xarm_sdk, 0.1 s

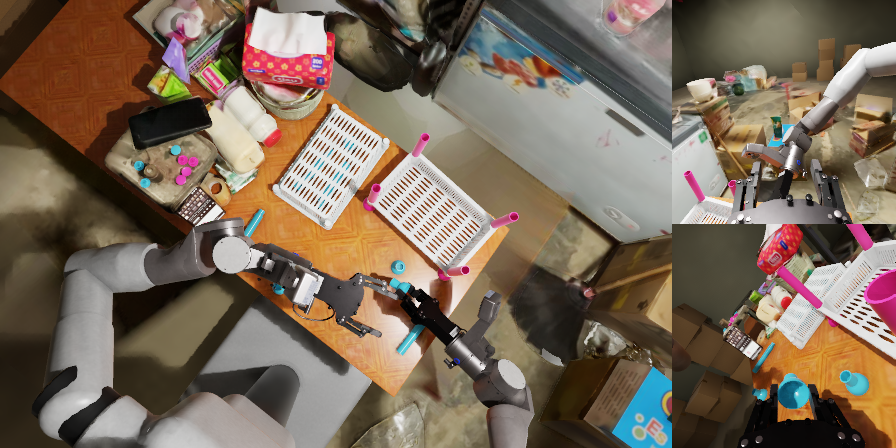R 432 -86 126, 15 96 -22, 59 -27 -76, 35. L 360 -46 362, 22 -97 -9, -97 -21 -8, 59. Camera 346 38 1150, 11 8 -99, 60 -80 0
right.set_servo_cartesian([431.8, -85.6, 125.6, -106.4, -37.7, 1.4])
right.set_gripper_position(422)
left.set_servo_cartesian([360.2, -46.3, 362.5, -136.4, -83.1, -121.3])
left.set_gripper_position(713)

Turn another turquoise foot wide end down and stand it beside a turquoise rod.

right.set_servo_cartesian([441.9, -85.0, 126.6, -100.5, -36.6, -3.6])
right.set_gripper_position(339)
left.set_servo_cartesian([360.3, -46.3, 362.5, -136.2, -83.1, -121.4])
left.set_gripper_position(722)
